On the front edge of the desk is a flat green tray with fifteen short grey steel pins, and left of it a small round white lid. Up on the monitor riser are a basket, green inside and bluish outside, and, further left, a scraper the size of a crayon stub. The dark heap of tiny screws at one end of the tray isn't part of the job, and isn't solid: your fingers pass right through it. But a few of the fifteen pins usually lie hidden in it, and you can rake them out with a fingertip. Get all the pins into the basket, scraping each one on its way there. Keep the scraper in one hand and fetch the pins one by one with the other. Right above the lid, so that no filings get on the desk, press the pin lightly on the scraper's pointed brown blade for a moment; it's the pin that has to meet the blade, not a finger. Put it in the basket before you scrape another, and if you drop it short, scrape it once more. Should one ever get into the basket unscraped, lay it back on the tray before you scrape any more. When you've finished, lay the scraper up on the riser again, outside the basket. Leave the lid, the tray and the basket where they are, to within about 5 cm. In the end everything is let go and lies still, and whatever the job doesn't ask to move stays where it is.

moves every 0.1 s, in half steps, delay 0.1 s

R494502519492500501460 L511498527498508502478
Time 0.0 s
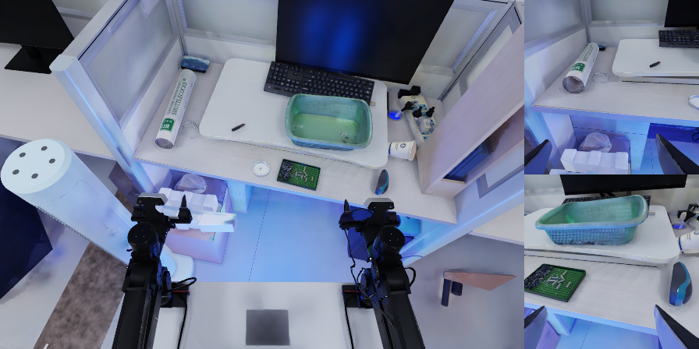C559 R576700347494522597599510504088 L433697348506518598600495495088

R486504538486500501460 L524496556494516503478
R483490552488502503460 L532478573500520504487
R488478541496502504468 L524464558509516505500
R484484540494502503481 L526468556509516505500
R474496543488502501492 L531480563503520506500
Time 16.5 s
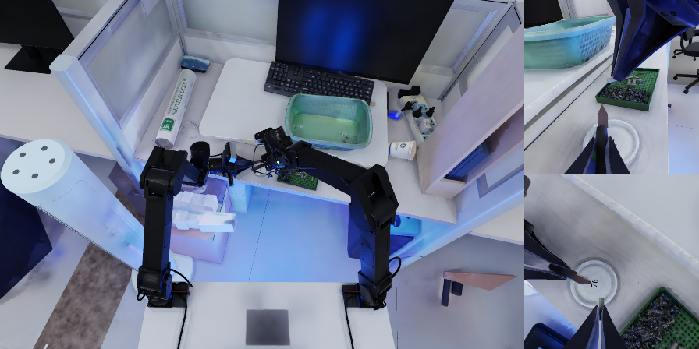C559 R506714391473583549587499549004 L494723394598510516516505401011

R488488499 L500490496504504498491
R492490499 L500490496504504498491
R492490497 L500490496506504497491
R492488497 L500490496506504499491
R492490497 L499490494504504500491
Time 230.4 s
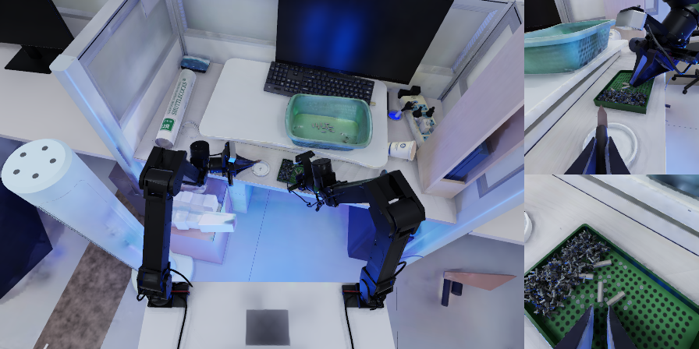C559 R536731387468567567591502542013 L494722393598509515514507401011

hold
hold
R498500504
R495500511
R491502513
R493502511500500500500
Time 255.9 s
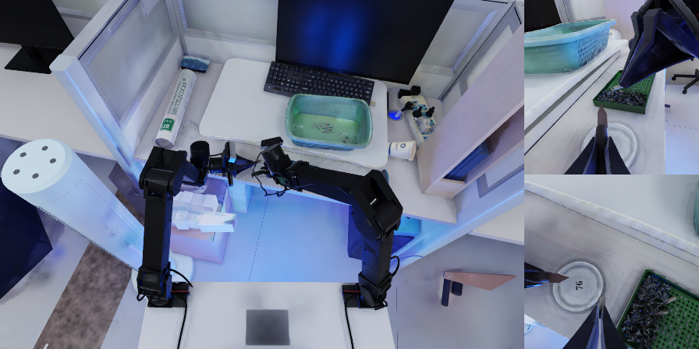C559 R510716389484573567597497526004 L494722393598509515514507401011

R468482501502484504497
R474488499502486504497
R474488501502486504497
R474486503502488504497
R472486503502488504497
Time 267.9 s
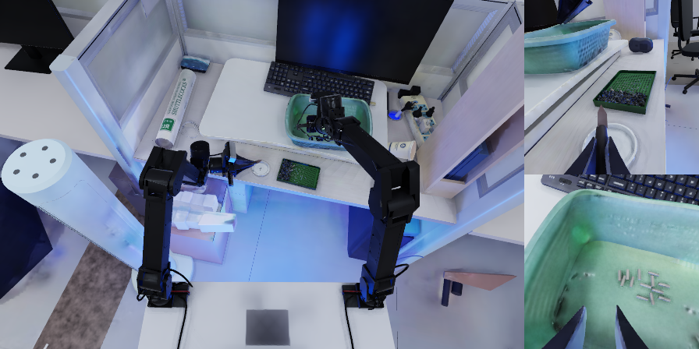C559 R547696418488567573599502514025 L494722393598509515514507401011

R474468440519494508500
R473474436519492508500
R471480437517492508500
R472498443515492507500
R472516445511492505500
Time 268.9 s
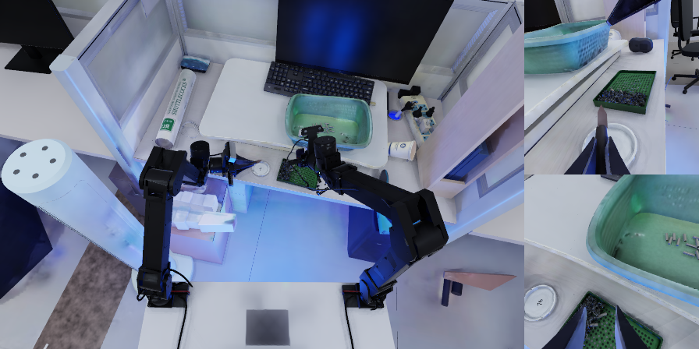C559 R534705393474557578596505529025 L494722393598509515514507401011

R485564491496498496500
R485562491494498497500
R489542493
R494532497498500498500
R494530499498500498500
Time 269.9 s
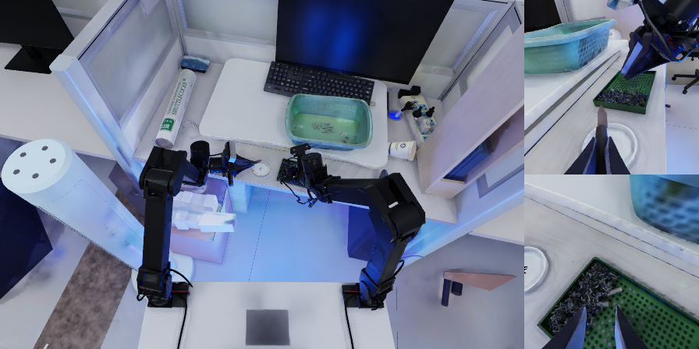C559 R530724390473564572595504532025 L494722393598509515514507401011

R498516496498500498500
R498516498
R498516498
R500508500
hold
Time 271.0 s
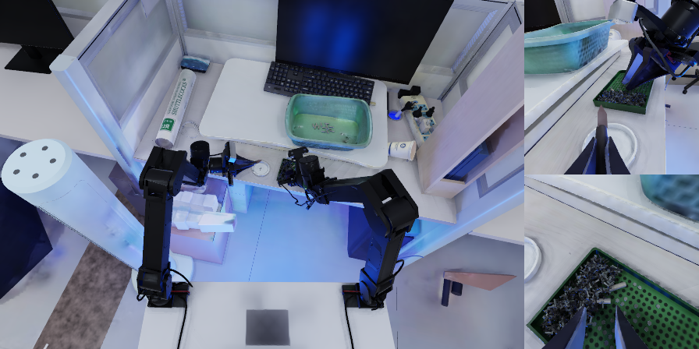C559 R530729390474566570595503532025 L494722393598509515514507401011

R499512508
R501512508498502498500
R499514508
R501508506
R500500500
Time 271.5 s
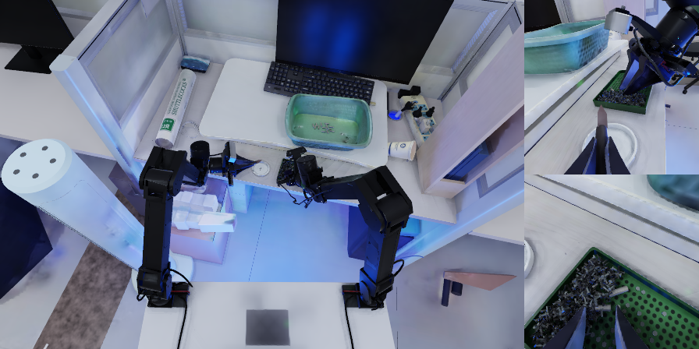C559 R529731392475566570595502531025 L494722393598509515514507401011

R500500500500500500500
hold
hold
R502500500500500500475
R502500500500500500475
R502502500500500500485
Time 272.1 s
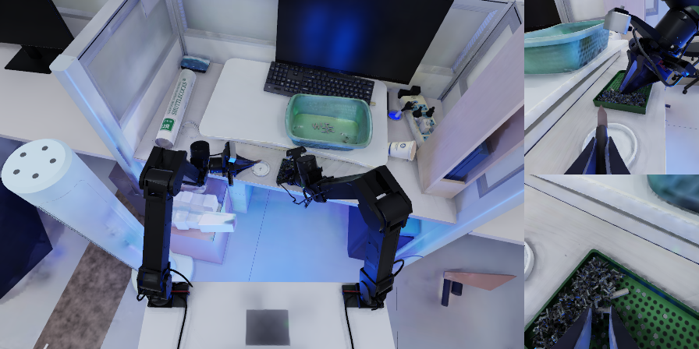C559 R529731392475566570595502532016 L494722393598509515514507401011

R502502500500500500485
R502502500500500500485
R504482498
R507462493496502500490
R481442494488492497490
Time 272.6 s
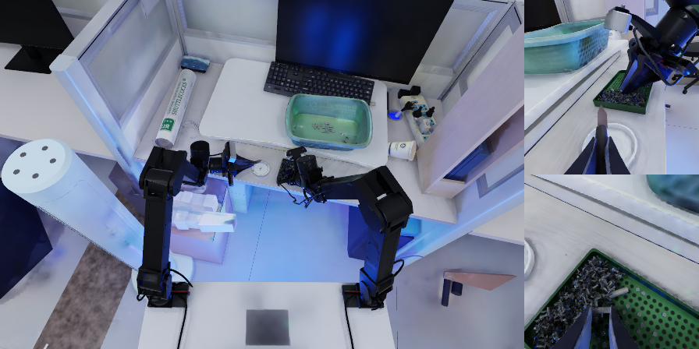C559 R529729391475567570595502532016 L494722393598509515514507401011

R451436495481480492490
R439450490475474489490
R436468482472472485490
R438480484472472483490
R444486484474474483490
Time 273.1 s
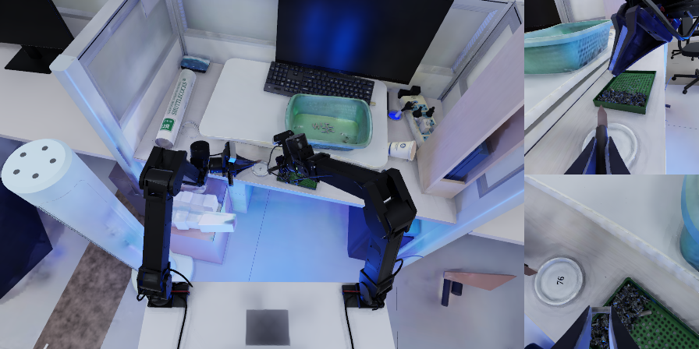C559 R516716393471578555589501546016 L494722393598509515514507401011

R456490484480480486490
R465498490487484491490
R469502495491488493490
R470500497493490495490
R474498499494492497490
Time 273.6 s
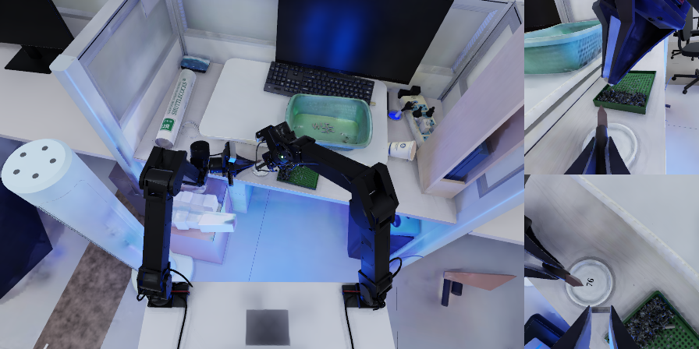C559 R507714392471585545583499556016 L494722393598509515514507401011

R480500498496494496490
R484500498496494498490
R484498498496494498490
R484498498496494498490
R483498496496494498490
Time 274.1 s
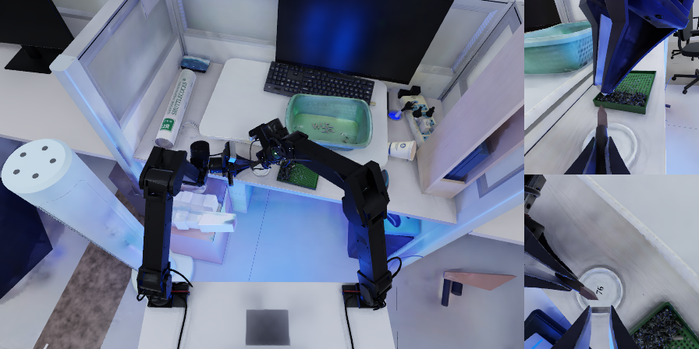C559 R503714394471586542581499558016 L494722393598509515514507401011

R485500495496494498490
R491500495
R497500494
R497498494
R497498494
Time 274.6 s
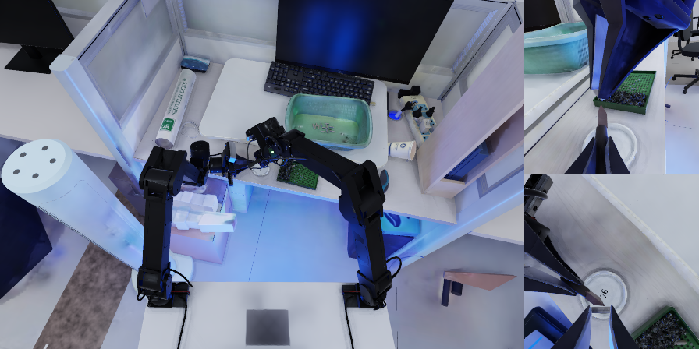C559 R501714393471587541580499560016 L494722393598509515514507401011

R498498496
R498498496
R498498496
R497500494
R497500494
R498498496
R498500496
R497498494
R497498494
R498498496
R498500496
R498500496
R498498496
R498498496
R498498496
R497498494
R498498496
R498498496
R498498496
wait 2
R496504500
R492508505
R492510505
R496510502
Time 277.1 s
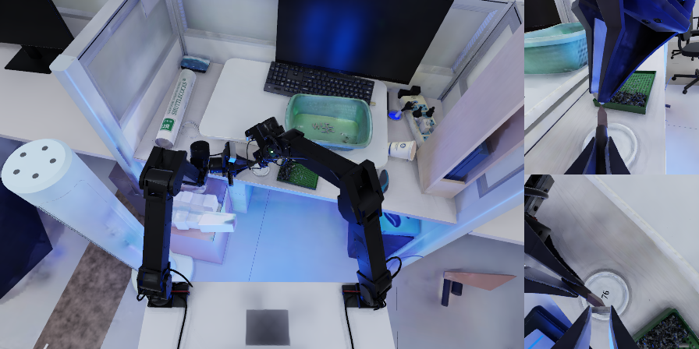C559 R501715394471587540580499560016 L494722393598509515514507401011

R498510500
R498514500
R498514498
R500514498
R502518496
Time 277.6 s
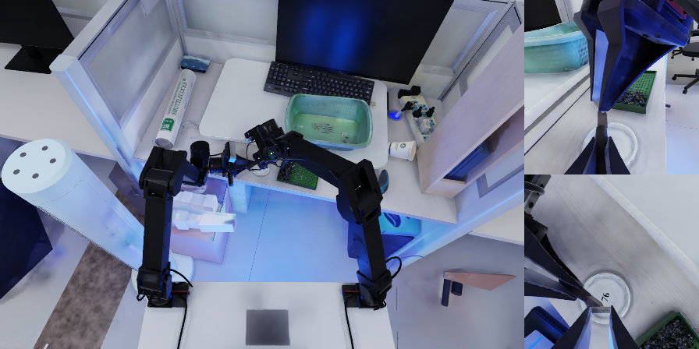C559 R500717394470586541580499560016 L494722394598509516515506401011

R503520494
R500500500500500500490 L502494498
R500500500 L502490498504504498491
L502492498504504498491
R502504498 L502496496
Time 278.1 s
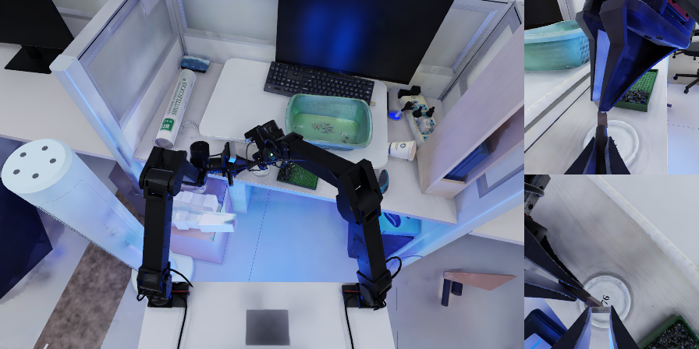C559 R500717394470586541580499560016 L494723394598509516516506401011

R502506498 L502496496
R502506498 L502496496
R502510498 L502496496
R502514496 L502496496
R502512496 L502496496
R504512496 L504496496
R504510496 L503494494
R504510496 L504494496
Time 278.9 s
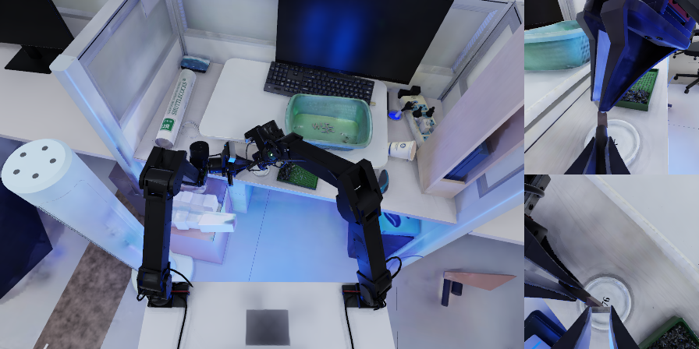C559 R500718394469585542580499560016 L494723394598509516516506401011

R524472504502510500490 L504494496
R543432510504520502490 L503496494
R563406524509528505490
R570396539513534509490 L497506506496494502491
R575408547511538509490 L495508509496492502491
R579418548509538507490 L497508508496492502491
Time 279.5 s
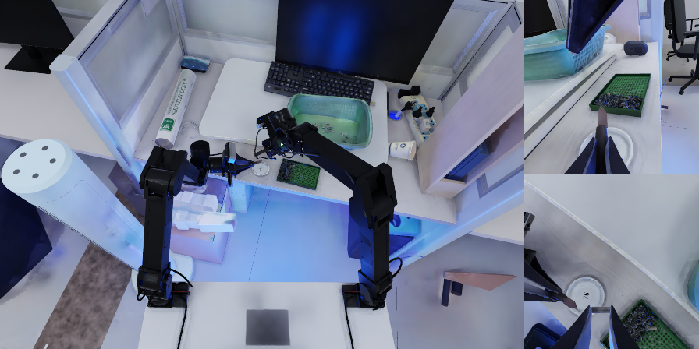C559 R512700401474581553590500544016 L495721392599507512511509401011

R575444549507536505490 L495510509494492505491
R571466547504532504490 L495510509494492505491
R567480545502530502490 L495512509494492505491
R565498546498528500490 L495510511496492502491
R567514545496528500490 L495510511494492503491
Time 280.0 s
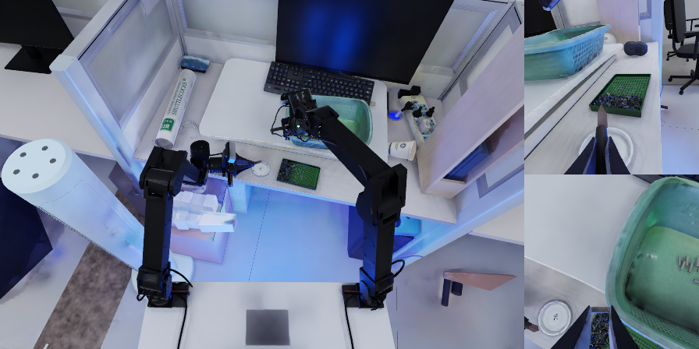C559 R527691412485579560597502522016 L495721392599507512511509401011

R567520547496528500490 L495510511494492503491
R567526545494528499490 L495512509494492505491
R563530544494526499490 L495512509494492505491
R562536540494526499490 L495512509494492505491
R562542534492524499490 L495510511496492502491
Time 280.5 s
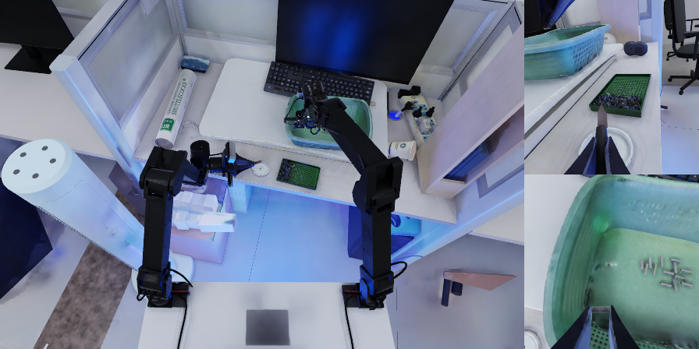C559 R541698422496582558600502503016 L495721392599507512511508401011

R561544530492524497490 L495510511496492502491
R557544524492522497490 L495510511496492502491
R540530516496516498490 L495512509494492505491
R533524509496512498490 L495512509494492505491
R529522505496510498490 L495512509492492505491
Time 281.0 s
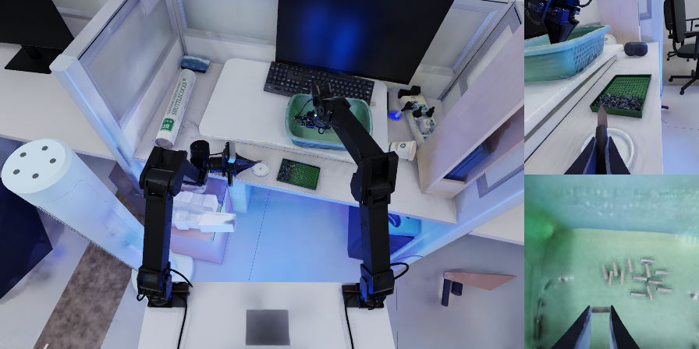C559 R552707427504585553599501490016 L495721392599507512511509401011

R528528503494510497490 L495510511494492503491
R524524502494508497490 L495510511496492502491
R524518502496508496490 L495510511496492502491
R520512502498506498490 L495512509494492505491
R518510502498506498490 L495512509494492505491
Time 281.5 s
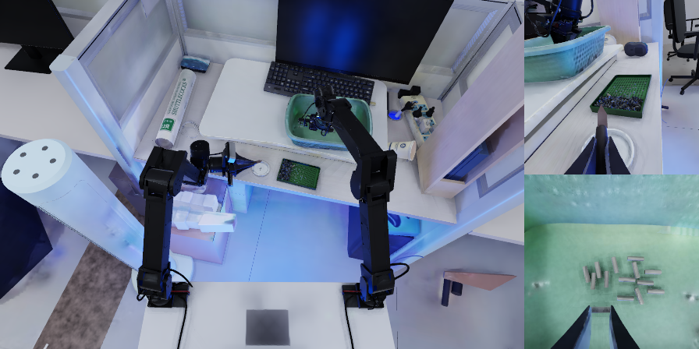C559 R555712427507587549599500486016 L495720392599507512511509401011

R518512502498506498490 L495512509494492505491
R516514502498506498490 L495510511494492503491
R516512500498506498490 L495510511494492503491
R512508501 L495510511496492502491
R510502501 L495512509496492504491
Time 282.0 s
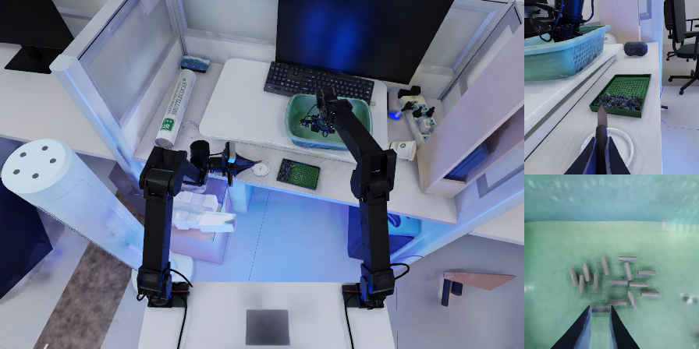C559 R557715427508588547599499484016 L495721392599507512511509401011

R508502501 L495512509494492505491
R508500501 L495512509494492505491
R508500501 L495510511494492503491
R508500501 L495510511496492502491
R508500499 L495510511496492502491
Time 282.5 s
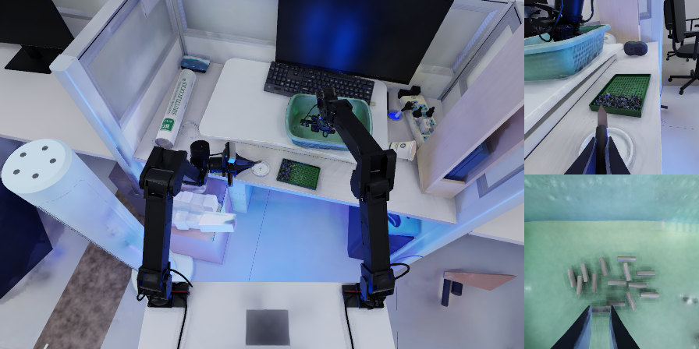C559 R557715427508588547599499484016 L495721392599507512511509401011

R508498501 L495512509494492505491
R506500499 L495512509494492505491
R504500500 L495512509494492505491
R504500500 L495510511494492503491
R504500500 L495510511494492503491
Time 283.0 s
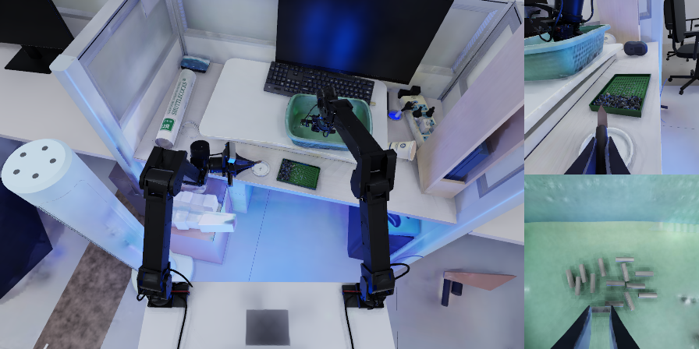C559 R558715427509588547599499484016 L495721392599507512511509401011

R504500500 L495510511496492502491
R504500500 L495510509496492504491
R504500500 L495512509494492505491
R504500500 L495512509494492503491
R504500500 L495510511494492503491
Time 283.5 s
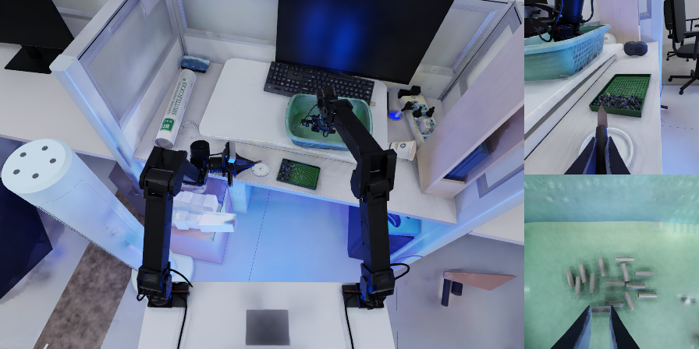C559 R558715427509588547599499483016 L495721392599507512511509401011

L495510511494492503491
L495512509494492505491
L495512509494492505491
L495514509494492505491
L495512511494492503491
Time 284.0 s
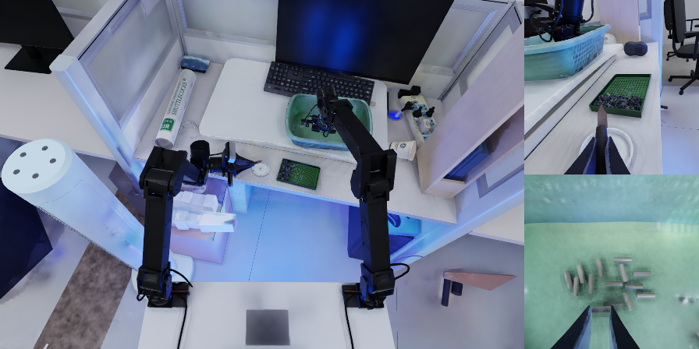C559 R558715427510588547599499483016 L495721392599507512511508401011

L495510511496492502491
L495510509496492502491
L495512509494492505491
L495514509494492505491
L495514509494492505491
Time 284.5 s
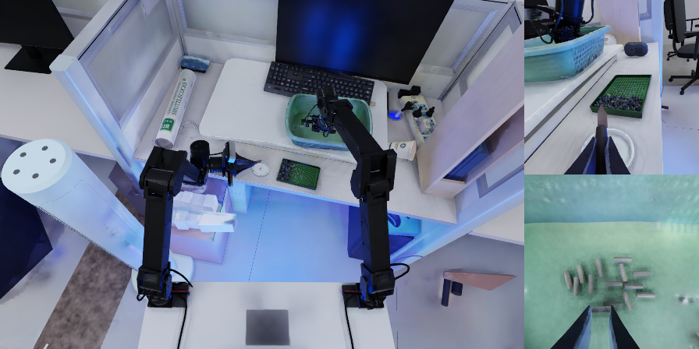C559 R558715427510588547598498483016 L495721392599507512511509401011

L495510509494492503491
L495510509494492503491
R500498500500500500514 L495510511494492503491
R500496500500500500507 L495512509494492505491
R489450491514508503505 L495512509494492505491
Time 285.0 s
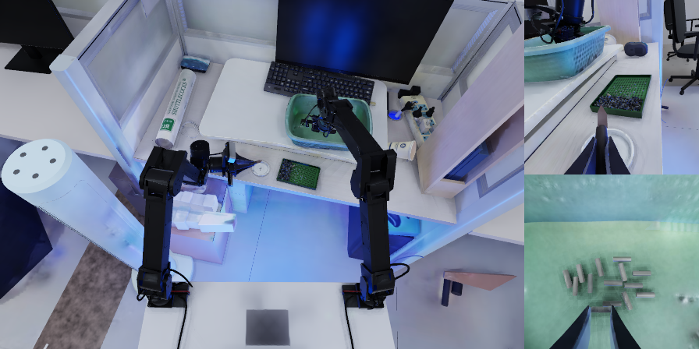C559 R558715427510588547598498483024 L495721392599507512511509401011

R474402485529514507500 L495512509494492505491
R460378466541518510500 L495510511496492502491
R447382449541516512500 L495510511496492502491
R454426440531512511500 L495510511496492502491
R462454442523510510500 L495514509494492505491
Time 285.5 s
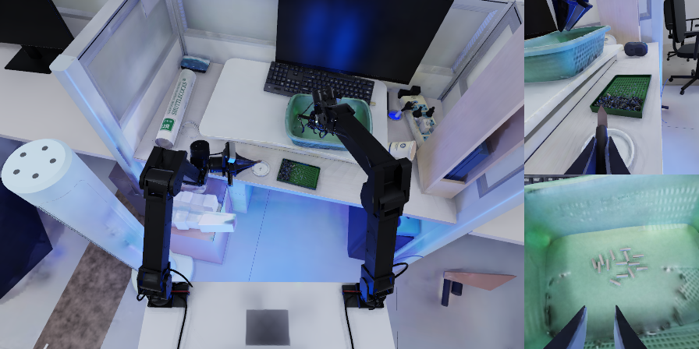C559 R551695416512576564596508473023 L495720392599507512511510401011

R466468443521508508500 L495514509494492505491
R478474462517506504500 L495514509492492505491
R474486462515506505500 L495512509494492503491
R467504453512504503500 L495510511494492503491
R460512442512504503500 L495510511496492502491
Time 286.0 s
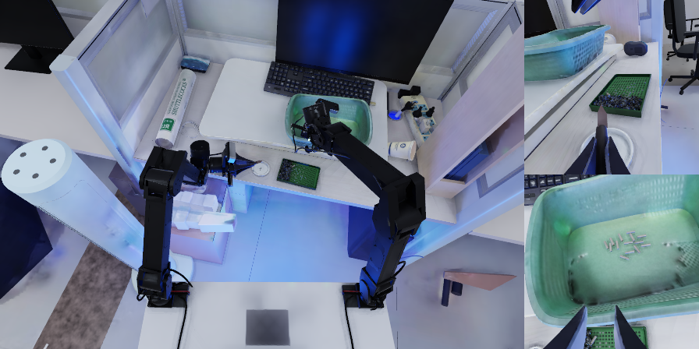C559 R544694403513570570594513470023 L495720392599507512511509401011

R472502465510504503500 L495512509494492505491
R478518480508506501500 L495512509494492505491
R478540484506506497500 L495514509494492505491
R472560479503506494500 L495510511496492502491
R476542486 L495510511494492503491
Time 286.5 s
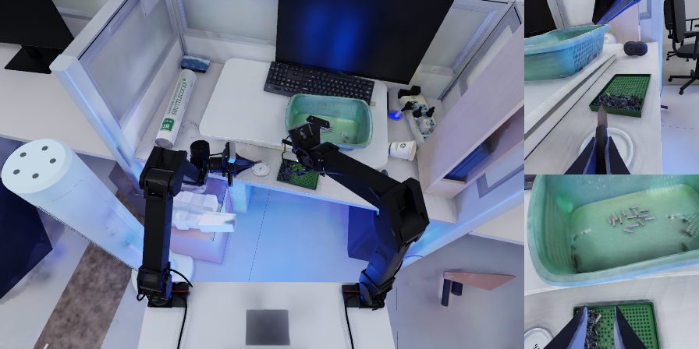C559 R538702395516567572594512468023 L495721392599507512511509401011

R481544496502504496500 L495510509494492503491
R480554502501506494500 L495512509494492505491
R478570498499506492500 L495512509494492505491
R482552498499504494500 L495512509494492505491
R486536503502502496500 L495510511496492502491
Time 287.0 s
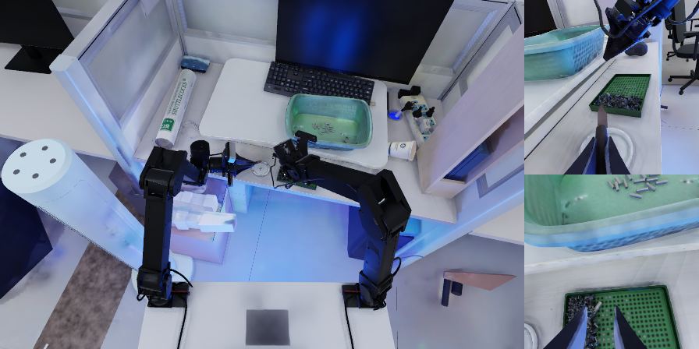C559 R534716393522568570593506465023 L495721392599507512511508401011

R486534505502502496500 L495510511496492502491
R486534503502502496500 L495510511496492502491
R488526503502502496500 L495512509494492505491
R490518505 L495514509494492505491
R490514505502500498500 L495514509492492505491
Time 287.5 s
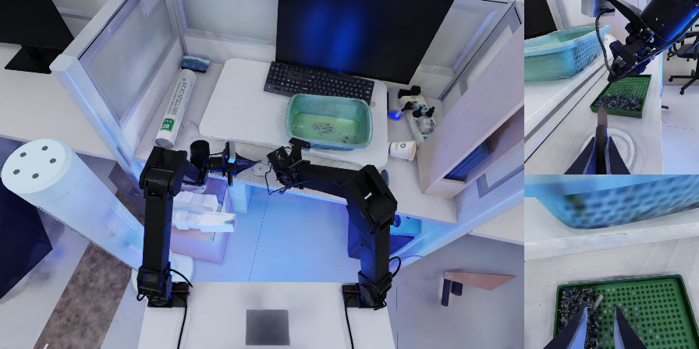C559 R532723393525568569593503464023 L495721392599507512511509401011

R492512503 L495510509494492503491
R492510503502500496500 L495510511494492503491
R492512503 L495510511496492502491
R492512503 L495512509494492505491
R494508505 L495512509494492505491
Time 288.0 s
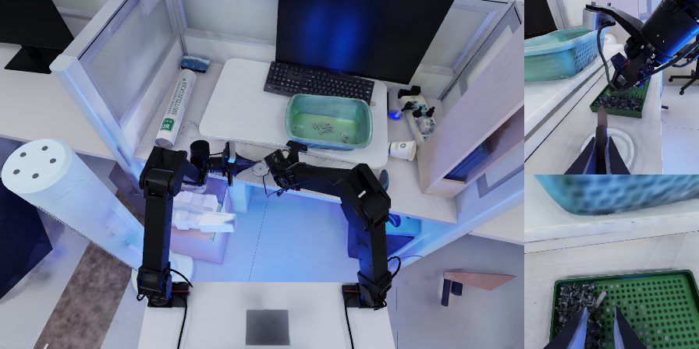C559 R531727393526568569593501464023 L495721392599507512511509401011

R494502505 L495512509494492505491
R496498504 L495510511496492502491
R496496502 L495510511496492502491
R496496502 L495510511496492502491
R496496502 L495512509494492505491
